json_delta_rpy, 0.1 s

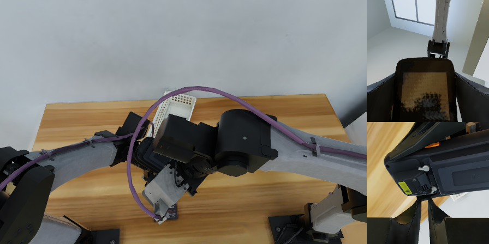R 150 27 235, 17 32 -93, 69 64 34, 8. L 133 42 202, -50 -86 -10, 87 -50 0, 75. Camera -47 72 742, 52 -7 -85, -8 -100 4

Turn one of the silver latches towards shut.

{"right": {"position": {"x": -0.6, "y": -0.5, "z": 0.2}, "grip": 0.09}, "left": {"position": {"x": -0.4, "y": 0.2, "z": -0.3}, "rotation": {"roll": 0.5, "pitch": 0.4, "yaw": 0.0}, "grip": 0.39}}
